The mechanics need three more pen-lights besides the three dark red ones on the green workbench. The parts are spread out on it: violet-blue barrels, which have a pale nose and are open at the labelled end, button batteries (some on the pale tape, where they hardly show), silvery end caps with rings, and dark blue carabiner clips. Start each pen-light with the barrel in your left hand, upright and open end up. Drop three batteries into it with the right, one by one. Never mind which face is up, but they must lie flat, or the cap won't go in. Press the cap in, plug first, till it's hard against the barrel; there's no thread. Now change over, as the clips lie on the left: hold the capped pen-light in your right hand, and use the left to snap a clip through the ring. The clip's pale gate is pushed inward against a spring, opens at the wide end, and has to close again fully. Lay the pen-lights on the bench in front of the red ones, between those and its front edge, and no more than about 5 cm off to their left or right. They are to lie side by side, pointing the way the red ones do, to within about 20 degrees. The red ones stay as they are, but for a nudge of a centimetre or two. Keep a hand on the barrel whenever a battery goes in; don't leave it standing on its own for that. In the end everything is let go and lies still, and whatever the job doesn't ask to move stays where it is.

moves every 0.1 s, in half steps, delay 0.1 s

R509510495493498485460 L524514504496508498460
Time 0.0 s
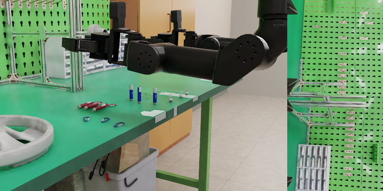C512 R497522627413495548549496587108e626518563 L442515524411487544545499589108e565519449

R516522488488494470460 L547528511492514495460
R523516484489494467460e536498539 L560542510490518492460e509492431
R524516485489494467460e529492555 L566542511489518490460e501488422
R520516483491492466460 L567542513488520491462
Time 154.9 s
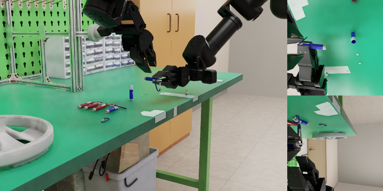C512 R510550543431501428498400501013e604488604 L506541541539580545550440562028e502462449

L478514506528504476500
L479514508526504477500
L479514508526504477500
L490518518524504478500
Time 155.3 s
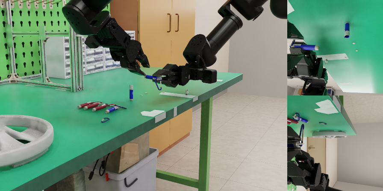C512 R510549543431500427499400500013e605487605 L501542542553561559541421545028e504466457

L500528523521504480500
L515530524510502487500
L520530518
L521520515
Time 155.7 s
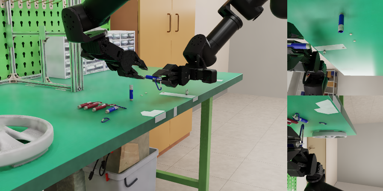C512 R510549543431500428499400500013e605487605 L501546547560547564533412534028e506471468

L518516515
L515512512
L513510510
L512510509
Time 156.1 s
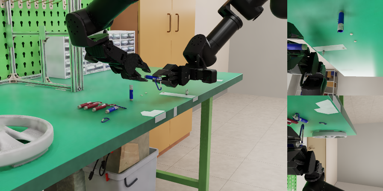C512 R510549543431500428499400500013e605487605 L503548549561547564533412534028e507472470

L515510509
L516510511
L511508507
L509504504
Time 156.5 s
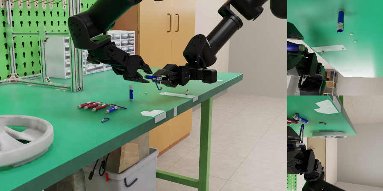C512 R510549543431500428499400500013e605487605 L505550551560547564533412534028e508473471

L504504500
L504504500500500500472
L503504501500500500472
L504502500502500499484
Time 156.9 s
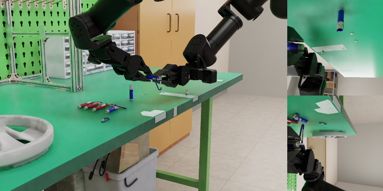C512 R510549543431501428499400500013e605487605 L506550551560548564533412534015e508474471

L504502500500500500488
L502502499499500498488
L502502499499502498488
hold
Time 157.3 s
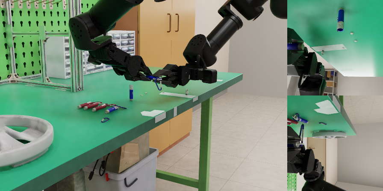C512 R511549543431501428499400500013e605487605 L506550551561547564532412534013e508474471

hold
hold
hold
hold
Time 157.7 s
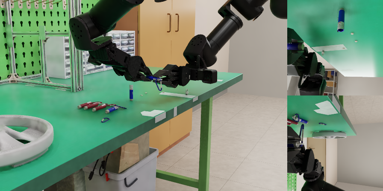C512 R511549543431501428499400500013e605487605 L506550551561547564532412534012e508474472

hold
hold
hold
R498498501501500502514 L500500500500500500509
R498498501501500502514
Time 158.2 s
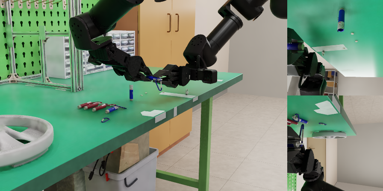C512 R511549543431501427499400500013e605487605 L506550551561547564532412534013e508474472

R498500501498500501512
R503504498
R504506495
R504504495
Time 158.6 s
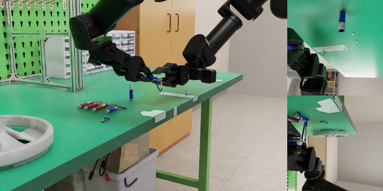C512 R510548543431500428500400500026e605487604 L506550551561547563532412534013e508474472

R503504498
R518502515
R534502533
R542504549 L480496479
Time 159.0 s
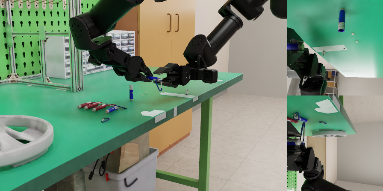C512 R512549544431499427500400501026e606487605 L506550551561547564532412534013e508474471

R542500554 L460494459500496500500
R525500534 L456500459487482501500
R509500515 L467504469478472499500
R501498502470500467500 L483502480478470495500
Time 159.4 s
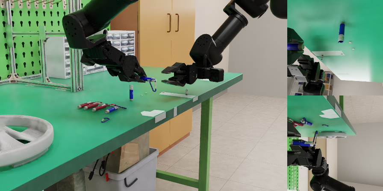C512 R519549552431500428500400500026e611485609 L500550546557550565531413540013e507473468

R500498504439500434500 L492512479477470493500
R496500505433500429500 L497512480478470495500
R497506502432500427500 L497514480478470495500
R503514498445500437500 L500514481477472493500
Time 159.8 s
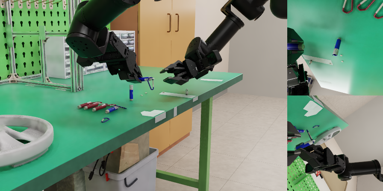C512 R518548552431500428458419541026e606488605 L496551543541561567515422561013e507474453

R506512499459498457500e509538469 L503512486486484497500
R510508496450498449500e528530488 L504510488486484497500
R504506500441502438500 L498512485479474496500
R511508495451498448500 L504508488488484496500
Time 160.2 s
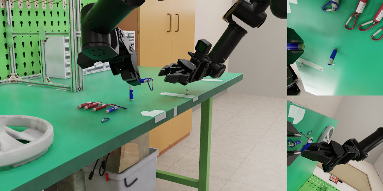C512 R517548552430500428435458563026e607495599 L495553541531569565502431573013e508475443

R515508498441498438500e537488534 L506508487488484496500
R511506507462514453500 L496512486479474496500
R505498516490528473500 L499512484476470496500
R501498528502532480500 L502510487478470495500
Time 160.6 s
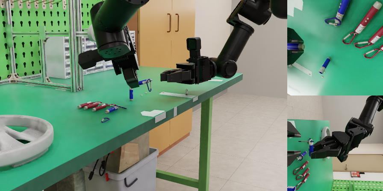C512 R519550552426504433433504574026e613492605 L493554539522577560487441580013e509474436

R502498527502530480500 L502510487478472495500e514512477
R503500524502530480500 L501510486476472496500e514518484
R500498523500530481500 L502510487478470495500
R500500523500530481500 L502510487478470495500
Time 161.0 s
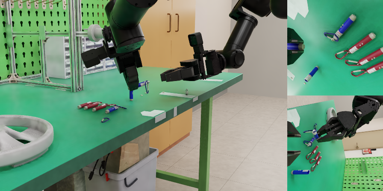C512 R518551557414517452454512588026e618484613 L492556536512586549466457584013e511475432

R501502525502532480500 L499510487478470495500
R502500522502532480500e520486513 L502508492478472495500e511530514
R501500521500532481500e518490510 L502508492478472495500e514540519
R499498524499532479500 L503512493480470494500
